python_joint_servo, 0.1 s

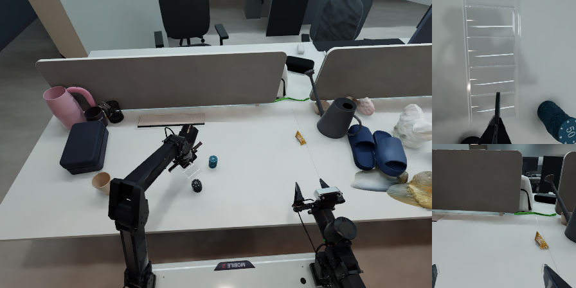R joints 4 4 1 7 -1 -1, 251 -285 186, 100 9 4, 9 -100 2, 88. L joints -23 110 94 -51 -11 -60, 436 158 106, 38 3 -92, 60 -77 22, 2. Camera -99 54 883, 62 -2 -78, -6 -100 -2
right.servo_j([0.069, 0.070, 0.026, 0.127, -0.019, -0.021])
right.gripper.move(0.088)
left.servo_j([-0.396, 1.919, 1.635, -0.883, -0.195, -1.048])
left.gripper.move(0.002)

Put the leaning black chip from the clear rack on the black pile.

left.servo_j([-0.362, 1.676, 1.343, -0.738, 0.080, -1.058])
left.gripper.move(0.000)
